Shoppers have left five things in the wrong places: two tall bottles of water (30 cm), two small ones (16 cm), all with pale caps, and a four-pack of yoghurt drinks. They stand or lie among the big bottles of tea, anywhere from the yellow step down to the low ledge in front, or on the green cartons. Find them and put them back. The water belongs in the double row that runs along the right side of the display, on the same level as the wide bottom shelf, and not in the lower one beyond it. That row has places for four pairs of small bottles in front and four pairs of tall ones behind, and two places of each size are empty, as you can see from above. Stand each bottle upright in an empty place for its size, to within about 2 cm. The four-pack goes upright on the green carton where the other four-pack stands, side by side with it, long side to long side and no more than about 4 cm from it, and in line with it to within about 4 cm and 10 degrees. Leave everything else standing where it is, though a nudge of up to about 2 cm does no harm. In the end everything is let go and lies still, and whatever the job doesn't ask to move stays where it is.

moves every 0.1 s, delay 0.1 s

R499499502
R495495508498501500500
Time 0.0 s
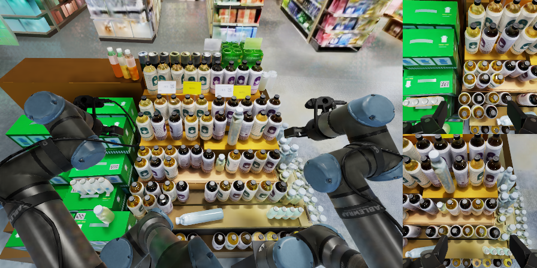C550 R597640364497587548600501503088 L415642364501588547600497503088

R489490518495501501500
R483486528492502501500
R478485538489503502500
R474486547487504501500
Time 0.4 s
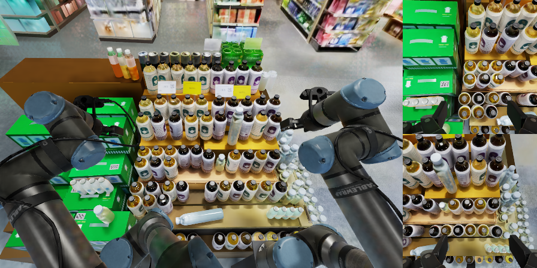C550 R593636371497591542600503501088 L415642364501588547600497503088

R469490555486504502500
R467496561485505501500
R464503566484505502500
R464511569483506501500
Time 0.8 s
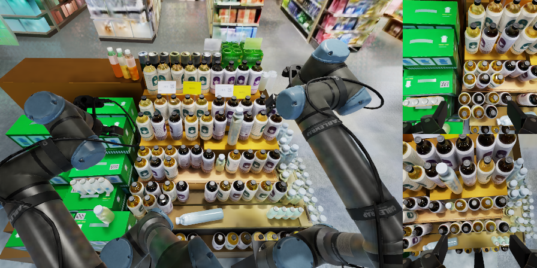C550 R581633395497597523600505494088 L415642364501588547600497503088

R463520569483506501500
R465529566484507500500
R467536562484507500500
R470541556485507500500
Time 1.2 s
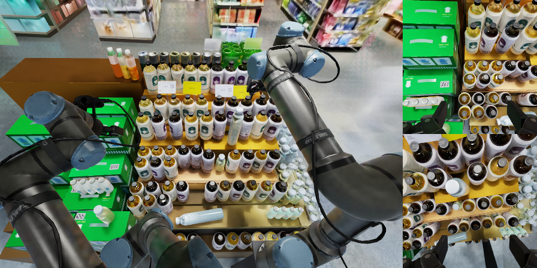C550 R570641417497600505599504486088 L415642364501588547600497503088

R474543550486506500500
R478542541488506500500
R483538532490505500500
R487530523493504500500
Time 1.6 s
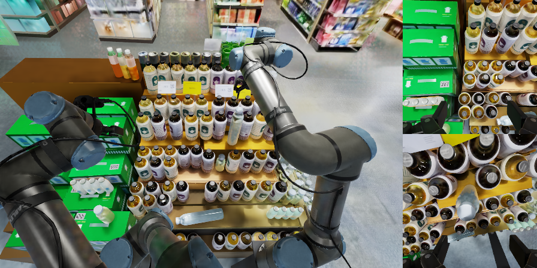C550 R561655434496599488598501478088 L415642364501588547600497503088

R493519514495502500500
R497508506
R499502501
hold
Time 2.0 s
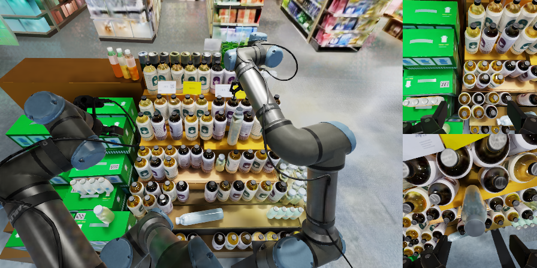C550 R558662439496598483597500475088 L415642364501588547600497503088

hold
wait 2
R500503500501500500489
R500506500501500500489
R499511500500500499491
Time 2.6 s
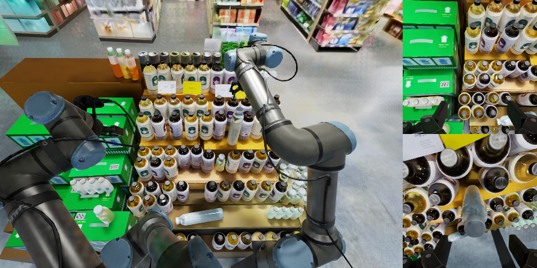C550 R558663439495598483597500475082 L415642364501588547600497503088

R498513501
R498516500
R499518500
R499517499
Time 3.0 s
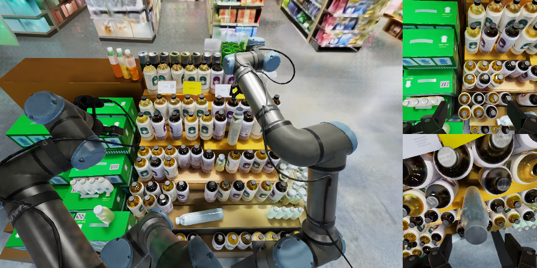C550 R558668439496598483597499475077 L415642364501588547600497503088

R499514499
R498514498
R499514498
R499516497
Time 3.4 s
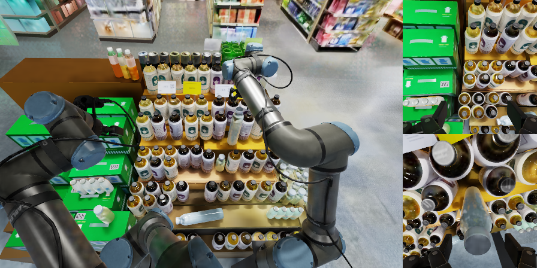C550 R558674439496598483597499475077 L415642364501588547600497503088

R499511498
R499509498
R499509499
R499510498
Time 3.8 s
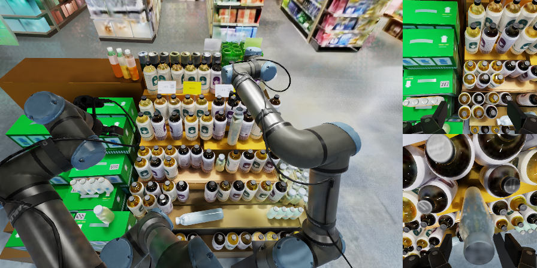C550 R557678438496598483597499475077 L415642364501588547600497503088

R499508498
R499504499
R500504499
hold
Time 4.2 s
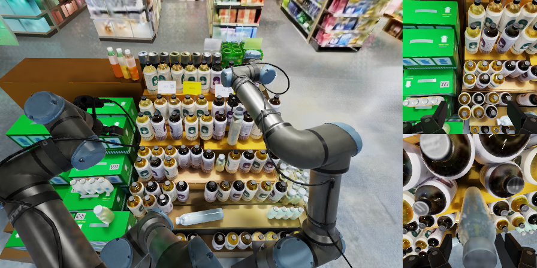C550 R557680438496598483597499475077 L415642364501588547600497503088

hold
R500499500501500500460
R500499500501500500460
R500499500501500500460
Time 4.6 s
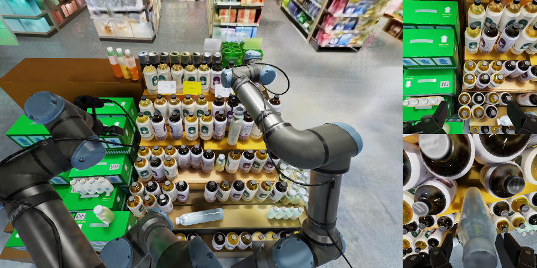C550 R557681437496599483597499475068 L415642364501588547600497503088

R499500500500500500460
R500500500500500500460
R500500500500500500460
R500500501500500500460
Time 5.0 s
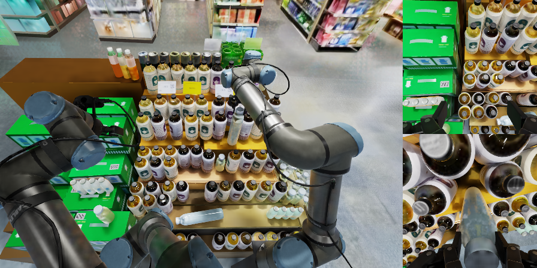C550 R557681437496599483597499475052 L415642364501588547600497503088

hold
hold
hold
hold
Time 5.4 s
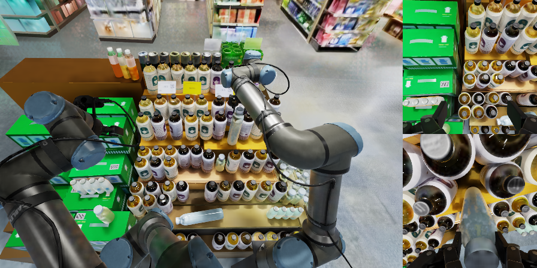C550 R557681437496599483597499475052 L415642364501588547600497503088

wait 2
R500498500
R500496500
R500490500
R500485500
R501468493
R503455486
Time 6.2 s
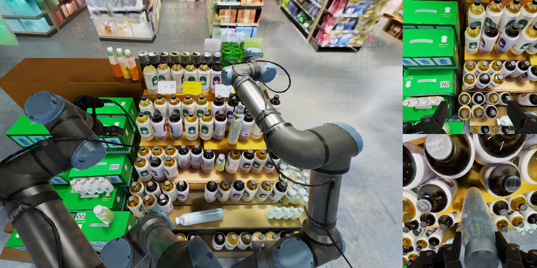C550 R557675437496598483597499475052 L415642364501588547600497503088

R506452470
R507459460
R507473462
R505480473
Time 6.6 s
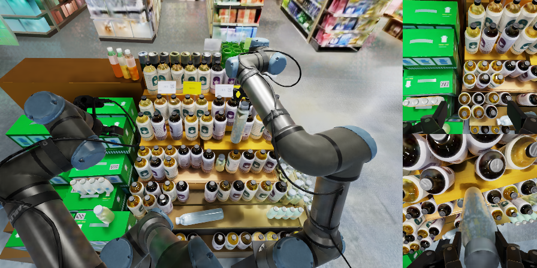C550 R559662427496599483597499475052 L415642364501588547600497503088

R502491488
R500495494
hold
hold
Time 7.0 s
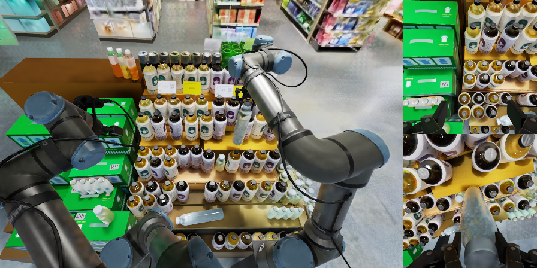C550 R560658422496599483597499475052 L415642364501588547600497503088

R504498500500502500490
R519494502501510500490
R540489503502520499490
R562483503502531499490
R576480500502539498490
R587477497502545499490
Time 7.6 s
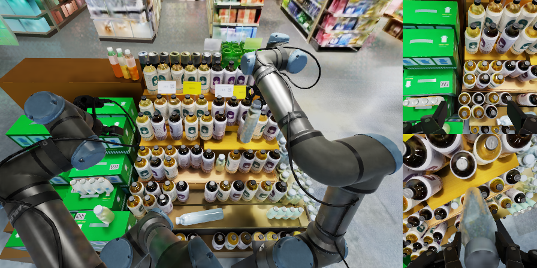C550 R576654422493599486586499450052 L415642364501588547600497503088

R592475491502548498490
R593476486502548499490
R588477481501547499490
R580478478502543500490
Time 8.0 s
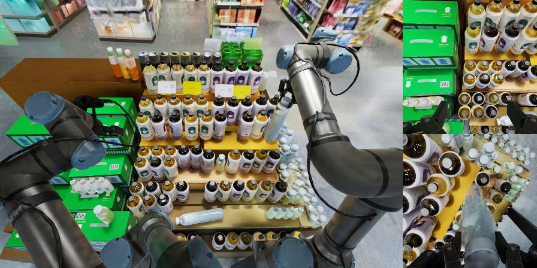C550 R613645417489599495536499407052 L415642364501588547600497503088

R567481477501537500490
R551485480501529500490
R532491487500518500490
R514495494501508500490
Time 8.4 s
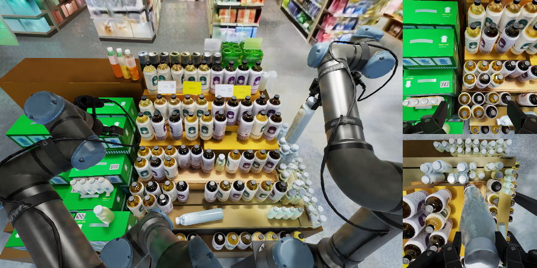C550 R631640410488599500500500400052 L415642364501588547600497503088

R504498498
hold
hold
hold
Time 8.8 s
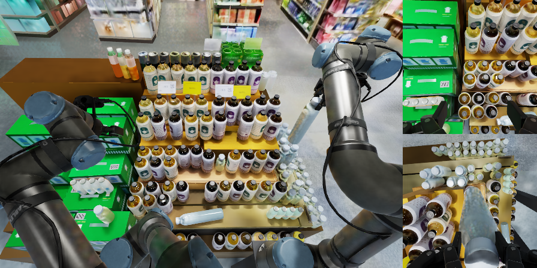C550 R633639409488599501496500400052 L415642364501588547600497503088

R501501504500502500490
R503506516500507501490
R507513533500513501490
R510521549500519501490
R513528559501523501490
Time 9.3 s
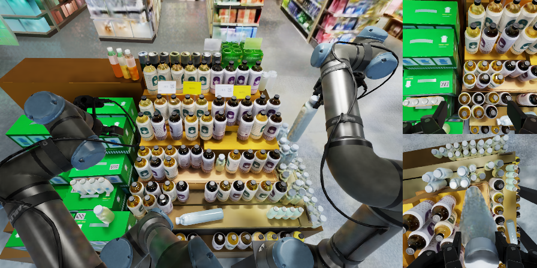C550 R636643419488599503483500402052 L415642364501588547600497503088

R514534565501527501490
R515539566501528502490
R515541565500528502490
R515541559500526502490
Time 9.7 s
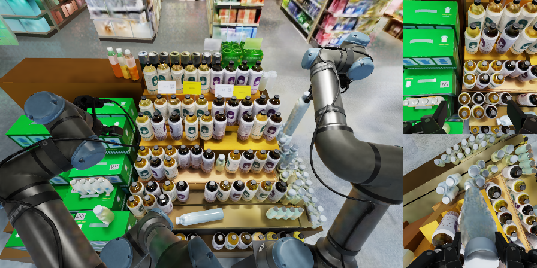C550 R641654439488599507454501411052 L415642364501588547600497503088

R513537550501523502490
R510531538501518502490
R507520524501511502490
R503509511500505501490
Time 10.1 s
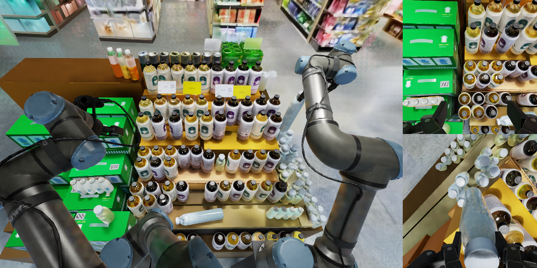C550 R646668457488598512431500428052 L415642364501588547600497503088

R501502503
hold
hold
hold
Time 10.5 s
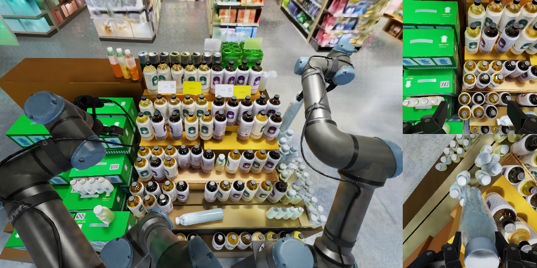C550 R646668458487598512430500429052 L415642364501588547600497503088

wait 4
R500503499
R501506497
R502511496
R502511496
R502511497
R501510498
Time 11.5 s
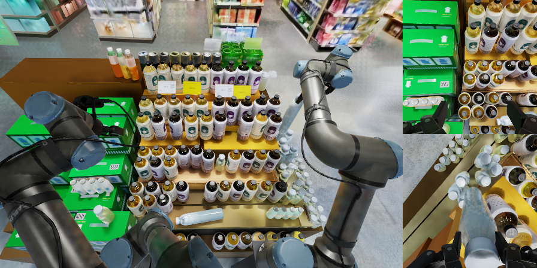C550 R646673457487599512430500429052 L415642364501588547600497503088

R502508499
R502508499
R502508499
R501509499
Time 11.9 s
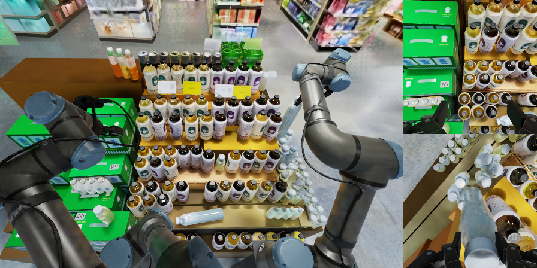C550 R646677457487599512430500429052 L415642364501588547600497503088

R501509499
R501508499
R501510499
R501513500
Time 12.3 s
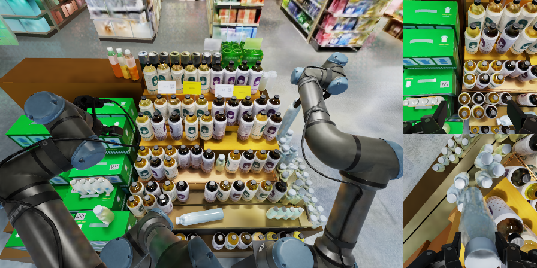C550 R646681456487598512430500429052 L415642364501588547600497503088

R501511500
R501511500
R501512499
R501516499
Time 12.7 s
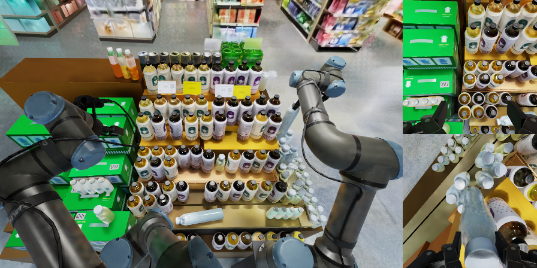C550 R646685457487598512430500429052 L415642364501588547600497503088

R501516499
R501516499
R501517499
R501517500
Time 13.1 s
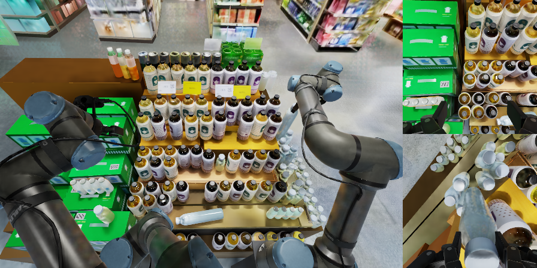C550 R646690456487598512430500429052 L415642364501588547600497503088

R501517500
R501517499
R501517499
R501517499
